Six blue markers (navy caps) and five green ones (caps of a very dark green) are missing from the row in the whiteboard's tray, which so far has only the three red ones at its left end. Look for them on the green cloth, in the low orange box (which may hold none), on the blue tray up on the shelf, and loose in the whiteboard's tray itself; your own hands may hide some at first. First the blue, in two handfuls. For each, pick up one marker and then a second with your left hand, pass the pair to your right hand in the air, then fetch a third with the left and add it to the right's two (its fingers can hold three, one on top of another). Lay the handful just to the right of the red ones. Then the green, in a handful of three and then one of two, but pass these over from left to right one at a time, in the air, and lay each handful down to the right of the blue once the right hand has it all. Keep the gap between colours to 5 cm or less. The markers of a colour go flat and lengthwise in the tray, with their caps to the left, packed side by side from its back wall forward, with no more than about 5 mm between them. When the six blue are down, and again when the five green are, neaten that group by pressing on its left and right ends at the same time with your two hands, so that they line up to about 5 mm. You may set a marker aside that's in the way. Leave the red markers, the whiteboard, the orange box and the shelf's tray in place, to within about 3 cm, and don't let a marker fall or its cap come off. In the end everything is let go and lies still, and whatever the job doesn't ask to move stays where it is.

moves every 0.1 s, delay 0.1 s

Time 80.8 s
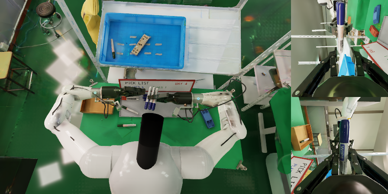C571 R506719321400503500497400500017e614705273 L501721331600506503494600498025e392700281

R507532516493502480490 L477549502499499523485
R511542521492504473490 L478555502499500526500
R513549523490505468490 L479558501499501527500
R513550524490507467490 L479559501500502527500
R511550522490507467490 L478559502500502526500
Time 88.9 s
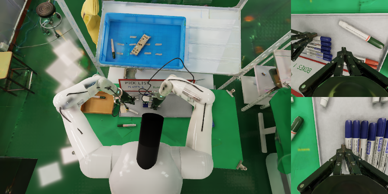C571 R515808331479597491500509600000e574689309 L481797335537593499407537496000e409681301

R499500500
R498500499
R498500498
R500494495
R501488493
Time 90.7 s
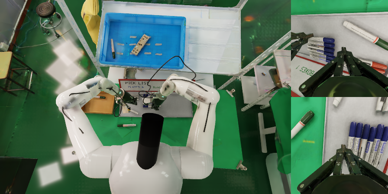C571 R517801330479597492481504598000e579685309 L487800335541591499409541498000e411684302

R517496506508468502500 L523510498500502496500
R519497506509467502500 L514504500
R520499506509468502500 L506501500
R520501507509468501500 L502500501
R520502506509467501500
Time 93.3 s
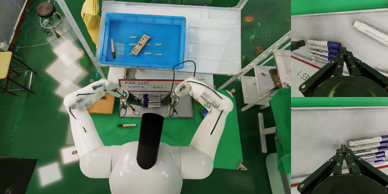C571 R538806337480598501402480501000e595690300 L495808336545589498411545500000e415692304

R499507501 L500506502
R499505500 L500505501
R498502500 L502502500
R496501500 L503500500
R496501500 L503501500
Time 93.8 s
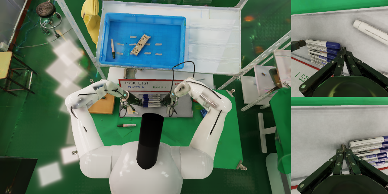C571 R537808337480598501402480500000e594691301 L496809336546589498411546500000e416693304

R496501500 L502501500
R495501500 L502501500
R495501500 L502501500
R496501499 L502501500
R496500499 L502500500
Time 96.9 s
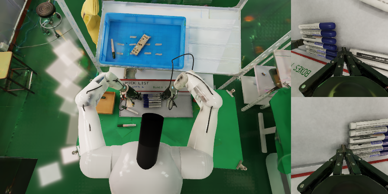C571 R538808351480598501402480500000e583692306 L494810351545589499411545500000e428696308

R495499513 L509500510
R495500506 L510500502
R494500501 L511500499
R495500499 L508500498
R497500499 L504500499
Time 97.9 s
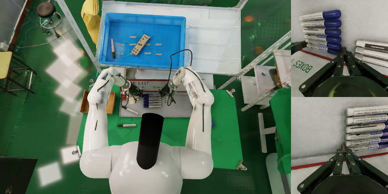C571 R536808356479598501402479500000e574692309 L498810355545589498411545500000e440697311

R505488497 L496486497
R504481496 L495480499
R506477494 L493478499
R505485496 L494486500
R504496498 L495495502
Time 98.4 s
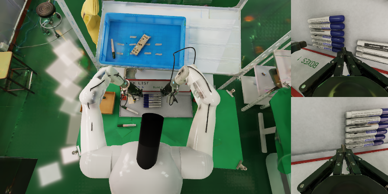C571 R538800355479598501402479500000e580688308 L497802353546589498411546500000e432693310

R503501498 L496501501
R503501498 L498500501
R502501498 L498500501
R502501498 L498500501
R502501499 L498500500
L499500500
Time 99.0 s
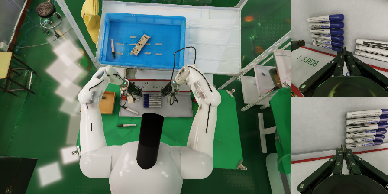C571 R539800355479598501402479500000e580687308 L496802353546589498411546499000e431692310

hold
hold
hold
hold
R498496497498505500500 L498499493500505502500
R496493495496509502500 L496498487501510503500
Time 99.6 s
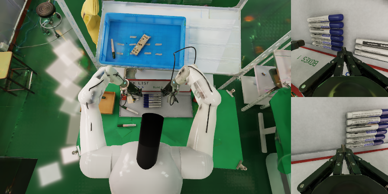C571 R539800354480598500402480502000e580687308 L495802353545589498411545501000e431691310

R489485491493517506533 L493496474503519505540
R485479487489525508533 L489495464503526507540
R483473484486528510527 L484494457503532508538
R481471483485531511509 L483494454503536508519
R481470483483532511500 L483495451503538508507
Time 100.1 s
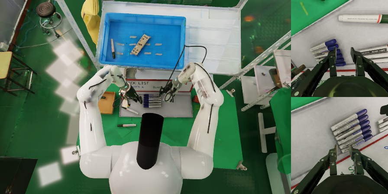C571 R533791348467594492414474544033e583685307 L490800337531594485416535541042e432686311

R481470483483531512500 L482497453503538508500
R481470485482530513500 L482500454501538506500
R483471484481529513500 L482502455500538506500
R483471486479529513500 L481505456499536505500
R484471487479528514500 L483506458499536504500
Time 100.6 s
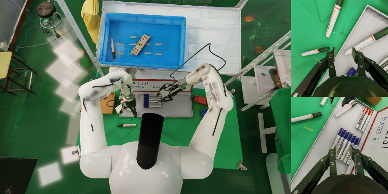C571 R524777339443581488459484590034e594686302 L480799313506597475459525587046e436681313

R484471488478527514500e524504482 L485506467499529503500
R485470489477526515500e525504480 L489505474498522502500
R486470491476526515500 L493503486499512502500
R487471491475525515500 L497502492499505501500
R487471493474523516500 L500501497
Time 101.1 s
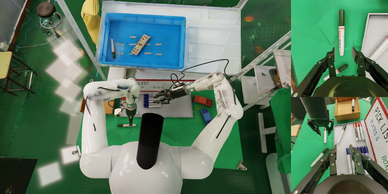C571 R516762332419558491506523597034e605690292 L474801301491596474494526596046e440681314

R488470495474522516500 L500501498
R489471496473520516500 L500501498
R490470497473520517500 L500501498
R491471498472519518500 L500501498
R492471498472517518500
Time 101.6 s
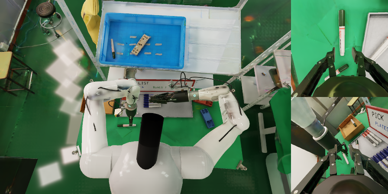C571 R510748329405530502524571566034e614696279 L474801300491596474495526596046e441681314

R492471499471516518500
R492471499470515518500
R494475500472513517500
R496477501475511516500 Le501495500
R498483501482508511500 Le501494500
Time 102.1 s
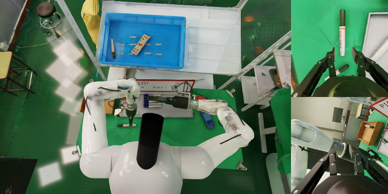C571 R506735327402505519508598516034e619701267 L474801300491596473495526596046e441681314

R499489502488505507500 L502499502
R500495502494502504500
hold
hold
hold
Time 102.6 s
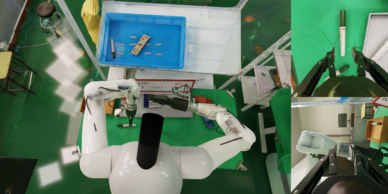C571 R506731328403499524500600501034e621702263 L474801300491596473495526596046e441680314

hold
hold
hold
hold
L501504498500500500486
L502508497500500500486
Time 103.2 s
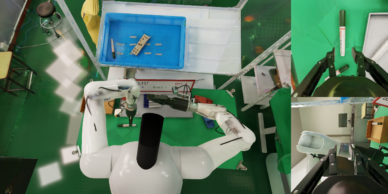C571 R506731328403499524499600501034e621702263 L474802300491596474495526596044e441680314

L503515494500499500486
L503520492500499500493
L501520492
L500517494
L500511496
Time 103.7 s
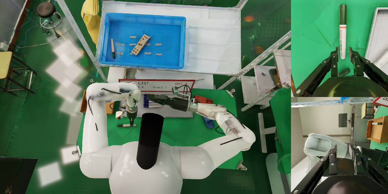C571 R506731328403499524499600500034e621702263 L475809298491596474494526596029e442684313

L500506497e499512498
L500503498500500500472e498509499
L499502497499500500472
L498501498499500501483
L498500498500499501484
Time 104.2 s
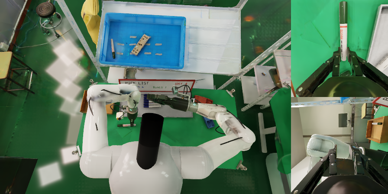C571 R506731328403499524499600500034e621702263 L476811297491596474494526596017e442688313

L499500498500500500484
L499501499500500500484
hold
hold
hold
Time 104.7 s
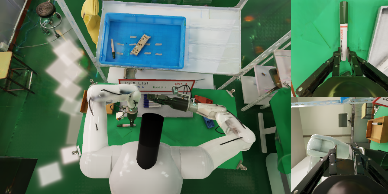C571 R506731328403499524499600500034e621702263 L475811297491596474494526596017e442688313

hold
L500495501
L500490502499499500490
L501481502498492500490
L501476503498485500490
L502473500496476501490
L504473498494470501490
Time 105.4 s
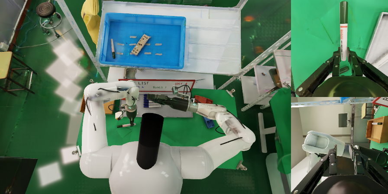C571 R506731328403499524499600500034e621702263 L476804297495595470479529593017e438684313

L507474497492466501490
L508475497492464501490
L508476498491464501490
L508476499490465500490
L508477500488465501490
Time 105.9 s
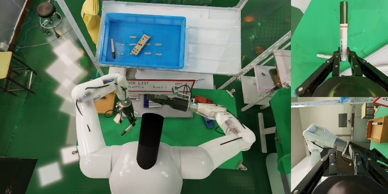C571 R506731328403499524499600500034e621702263 L480792294515590459428539558017e426681310

L508477500487465501490
L508478501486465501490
L506479501485466502490
L506480501483467502490e479496489
L506480500482468501490
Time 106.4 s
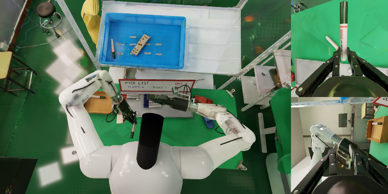C571 R506731328403499524499600500034e621702263 L485781294540580455410542493017e414681304

L506479504481468502490
L507478504480468502490
L506478501479470501490
L505478501478471500490
L504478502476471500490
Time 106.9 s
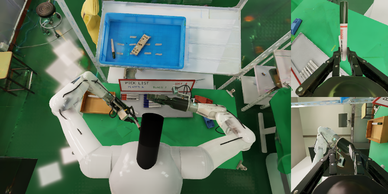C571 R506731328403499524499600500034e621702263 L489770295563565458430525433017e404681298

L504477503475472500490
L503476505475473499490
L502476505474474498490
L500477507473475497490
L499477508473475497490
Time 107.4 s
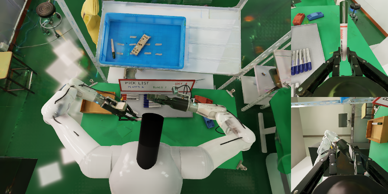C571 R506731328403499524499600500034e621702263 L491759298582547469473485405017e395684289

L499477510472476497490
L499478512471477496490
L500478515470479494490
L501477515470480493490
L504476516469482493490
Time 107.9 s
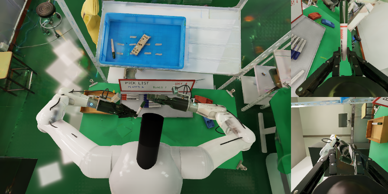C571 R506731328403499524499600500034e621702263 L491748305595528485507437423017e389688282

L506476518469483492490
L511475520468485491490
L513475519467487490490
L514476518471490489490
L514479516474492489490
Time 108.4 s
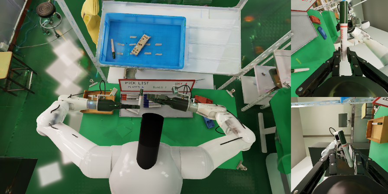C571 R506731328403499524499600500034e621702263 L495735316600508503508402480017e388692279

L511485512481495492490
L508489508487497495490e500507497
L504494504494498498490e498504496
L501497501
hold
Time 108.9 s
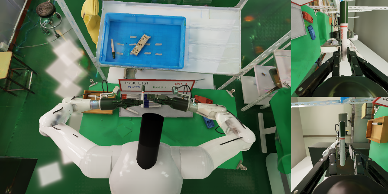C571 R506731328403499524499600500034e621702263 L499731320600501507501400502017e389694278

L500497501
L500498501
L500498501
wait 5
L504500500
L508501499
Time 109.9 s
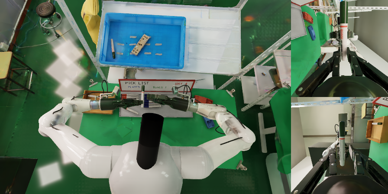C571 R506731328403499524499600500034e621702263 L499731320600501508501400501017e388694278

L516501498
L521501497
L523500498
L524500499
L521499500
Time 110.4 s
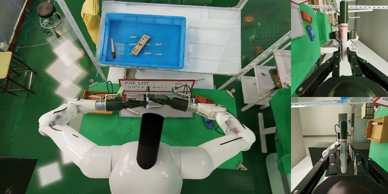C571 R506731328403499524499600500034e621702263 L509731319600501508501400501017e389694279

L518499500
L512499500
L507499499
R500500500500500500467 L503500500
R500500500500500500467
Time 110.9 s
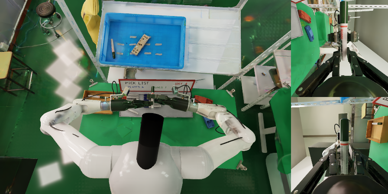C571 R506731328403499524499600500023e621702263 L514731318600501508501400501017e390694280

R500500500500500500478
R500499500500500500485
R500499500500500500485
R500500500500500500485
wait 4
L500500500500500500531
L500500500500500500531
L500500500500500500526
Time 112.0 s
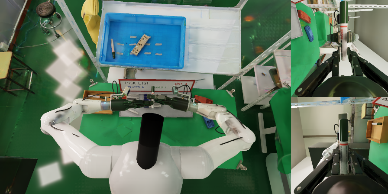C571 R506731328403499524499600500016e621702263 L514731319600501508501400501030e390694280

L499500500500500500508
hold
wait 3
L497500500
L494500500
L485500501
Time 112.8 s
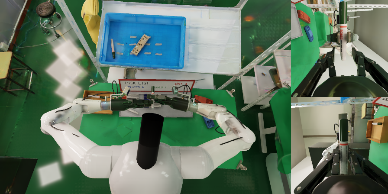C571 R506731328403499524499600500016e621702263 L514731319600501507501400501046e390694280

L476501501
R501498497500497500490 L468502501500500501500
R501497493500494500490 L464503500501501502500
R501496491501490500490 L469509499506503505500
R501496489500488500490 L476514498511505508500
